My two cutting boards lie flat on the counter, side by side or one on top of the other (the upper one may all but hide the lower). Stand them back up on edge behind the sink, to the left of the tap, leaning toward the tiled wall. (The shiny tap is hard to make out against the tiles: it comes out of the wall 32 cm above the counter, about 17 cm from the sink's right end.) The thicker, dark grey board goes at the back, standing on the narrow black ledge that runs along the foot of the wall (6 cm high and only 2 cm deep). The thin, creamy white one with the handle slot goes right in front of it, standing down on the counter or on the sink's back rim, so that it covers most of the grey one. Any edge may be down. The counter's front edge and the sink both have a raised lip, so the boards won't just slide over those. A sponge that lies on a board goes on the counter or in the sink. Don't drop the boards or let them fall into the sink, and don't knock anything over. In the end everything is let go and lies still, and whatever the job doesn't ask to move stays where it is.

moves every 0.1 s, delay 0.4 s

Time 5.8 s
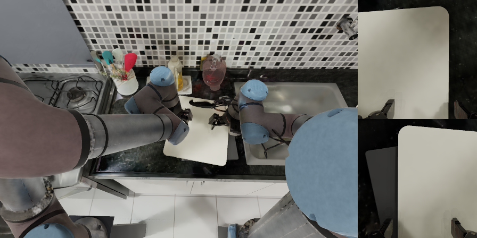C560 R544693345485599502403484519087 L494693355516599497403516519088

L500501500
R500501500 L500502500
R501502500 L500503500
R501503500 L500504500
R500504500 L499505500
R500504500 L499506500
R500504500 L499506500
R500504500 L499507499
R500503500 L499507499
R500503500 L499507499
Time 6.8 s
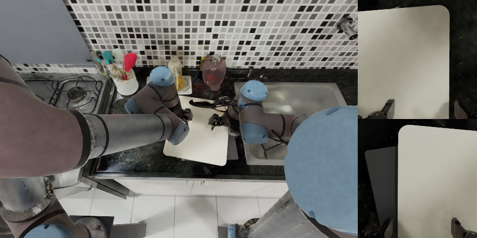C560 R544694345485599502403484519087 L494693355516599497403516519088

R500503500 L498507499
R500504500 L498506499
R500504500 L498506499
R501504499 L498506499
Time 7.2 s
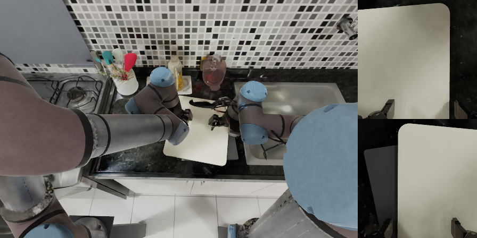C560 R544695345485599502403484519087 L494694356516599497403516519088

R501504499 L499506499
R501504499 L499507499
R501504500 L499507499500501501500
R500504500 L499507499
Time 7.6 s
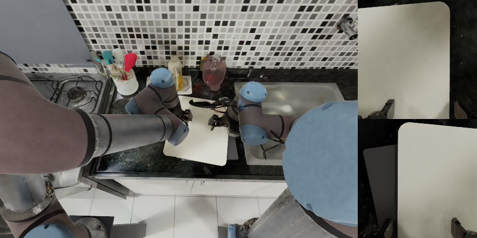C560 R544695345485599502403484519087 L494695356516599497403516519088

R500504500 L499507499
R500504500 L499507499
R500504500 L499506499
R500504500 L499506498
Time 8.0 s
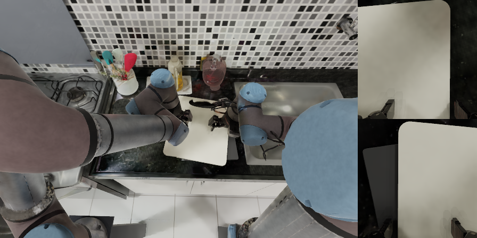C560 R544696345485599502403484519087 L494696356516599497403516519088

R500504500 L499506498
R500503500 L499506498
R500503500 L499507498
R500502500 L499506498
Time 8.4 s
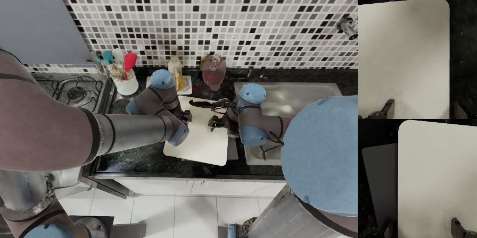C560 R544697345485599502403484519087 L494697356516599497403516520088

L499505498
L500504498
L500503499
L500502499
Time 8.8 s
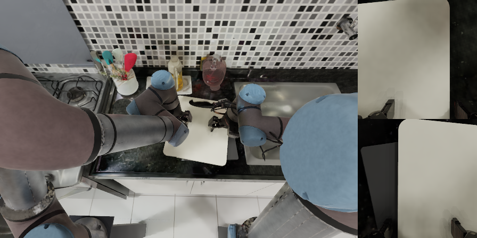C560 R544698345485599502403484519087 L494698356516599497403516520088

hold
L500500500
hold
hold
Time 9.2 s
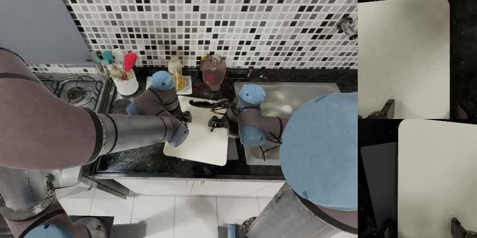C560 R544698345485599502403484519087 L493699356515599497403516520088

hold
R499500500 L501499500
R498499500 L502499501
R498499500500501500500 L503499500
R498499500 L502499500
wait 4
R499499500 L501500500
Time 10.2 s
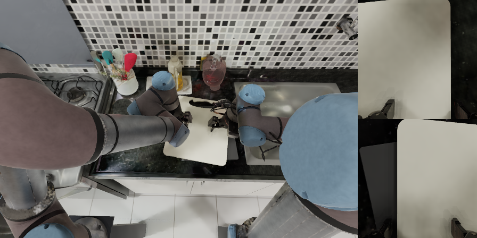C560 R544698345485599502403485519087 L494699356515599497403515520088

R498499501 L502500500
R497499501 L503500499
R497499501 L504500499
R497499501 L504500499
R497500501 L504500500
R497500501 L504500500
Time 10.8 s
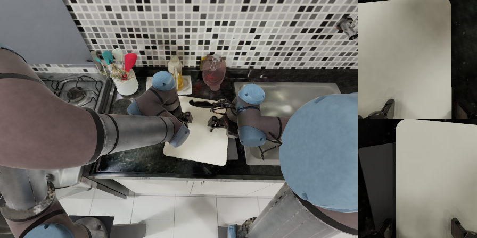C560 R543698345485599502403485520087 L494699356515599497403515520088

R496500501 L504501500
R496500501 L503501499
R497501501 L503501499
R498501500 L502501499
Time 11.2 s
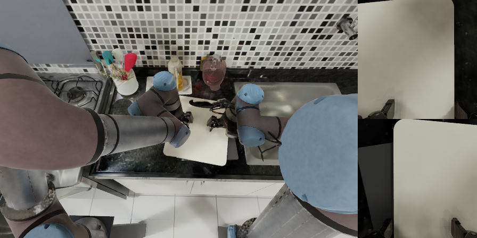C560 R542698345485599502403484520087 L495699355515599497403516520088

R498501500 L502501499
L502501499
L502501499
L502501499
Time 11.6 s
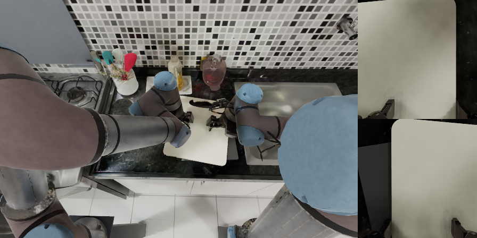C560 R542698345485599503403485520087 L495699356515599497403515520088

L502501499
L502501499
L502501499
L502501499
R498501500 L503501499
R498496500 L503496499
R498492500 L503492499
R498492500 L502492498
R498492501 L503492499
R498495501 L503493500
R498497501 L503495500
R499498501 L503496500
R499499501 L503497500
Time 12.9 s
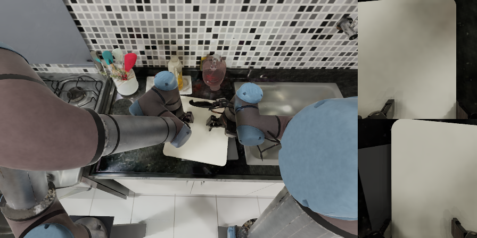C560 R542697345485599502403485520088 L495698355514599497403515519088

R499499501 L503497500
R499499501 L503497500
R493499502 L497497499
R487499502500499500500 L491497499500499498500
R481499502500498500500 L485498498
R482500502 L486498498
R480501501 L485498498
R479501501500498501500 L484498498500499499500
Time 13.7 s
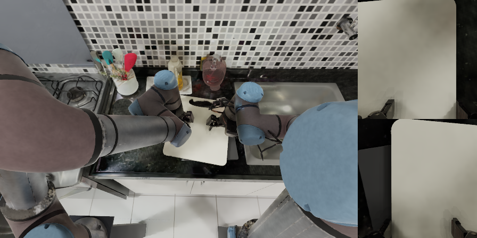C560 R541696345485599502403485520088 L495697355514599497403515519088

R477501501 L482498497500498499500
R480500501501498501500 L485497498
R479500502 L483497498
R478500502501497501500 L482498498
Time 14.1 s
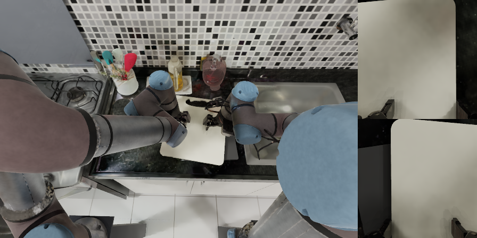C560 R538695345485599502403485519088 L491698355515599497403515518088

R476500502 L481498498500498499500
R479500502 L484498498
R479500502 L483498498
R478500502500498501500 L482498498
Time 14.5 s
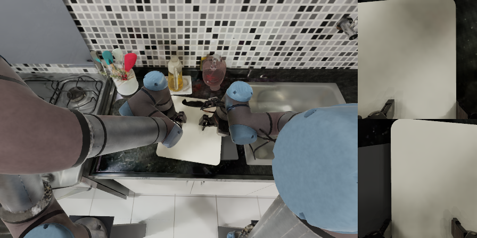C560 R533696345485599502403485518088 L487697354515599497403515517088

R476500502 L481498497500498499500
R479500501 L484498498
R478500501500498501500 L483498498
R478500501500497501500 L483498498500498499500
